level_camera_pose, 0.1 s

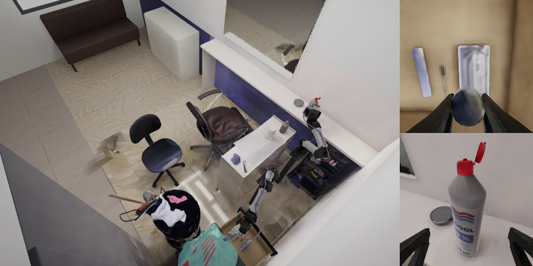R 1047 1526 1335, 45 15 88, 89 1 -45, 88. L 315 1848 354, -22 96 -19, -57 3 82, 30. Camera 2139, 0 82 57, 100 0 0
R762881584545515588589501455088 L579962339478596481443503582030

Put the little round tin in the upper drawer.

R762881584545515588589501455089 L578971322466590472437500577000
